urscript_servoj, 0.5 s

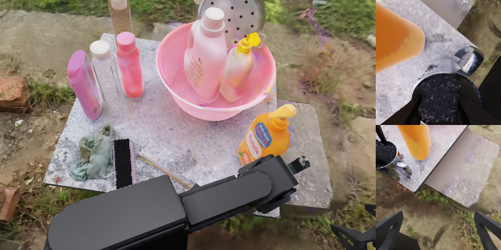R joints 1 45 -1 -122 -49 -3 70, 376 -299 139, 62 25 -75, 36 -93 -1, 99. L joints 70 0 -89 73 67 6 -75, 463 -118 87, 14 -13 -98, -92 -39 -8, 43. Camera 303 108 690, 49 -11 -86, -8 -99 8
servoj([0.0160, 0.7931, -0.0122, -2.1222, -0.8603, -0.0451, 1.2136]) # right
rq_move(2) # right
servoj([1.2231, -0.0043, -1.5605, 1.2712, 1.1671, 0.1123, -1.3054]) # left
rq_move(145) # left

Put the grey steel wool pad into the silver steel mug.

servoj([1.2231, -0.0050, -1.5574, 1.2712, 1.1658, 0.1128, -1.3056]) # left
rq_move(114) # left
